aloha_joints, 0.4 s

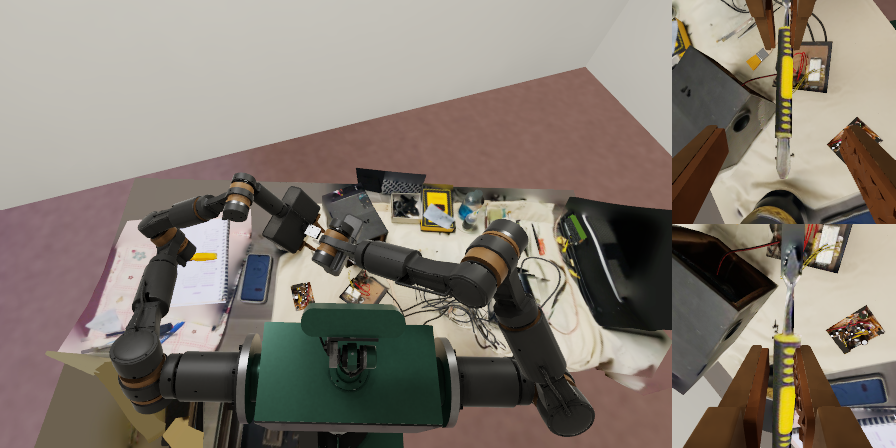R joints 51 121 132 75 155 -51 1, 340 5 257, 25 -4 -97, -86 44 -24, 10. L joints -154 -80 149 -116 -75 90 26, 366 78 296, -5 -55 -84, -86 45 -25, 47. Camera -130 32 1237, 50 -1 -87, 2 -100 2
[-2.696, -1.402, 2.605, -2.026, -1.317, 1.567, 0.460, 0.66, 0.887, 2.118, 2.299, 1.317, 2.704, -0.895, 0.018, 0.14]

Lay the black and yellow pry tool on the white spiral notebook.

[-2.696, -1.402, 2.605, -2.026, -1.317, 1.567, 0.460, 0.66, 0.876, 2.125, 2.359, 1.159, 2.687, -1.049, 0.004, 0.00]
